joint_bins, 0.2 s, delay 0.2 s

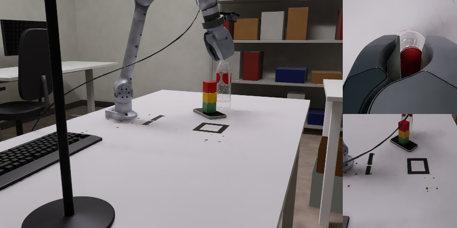R joints 37 104 -107 71 7 72, 319 269 224, 20 31 -93, 84 -55 0, 30. Camera 650 -1053 304, -38 89 -23, 92 39 -1

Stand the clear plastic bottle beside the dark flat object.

128 128 128 128 128 128 141
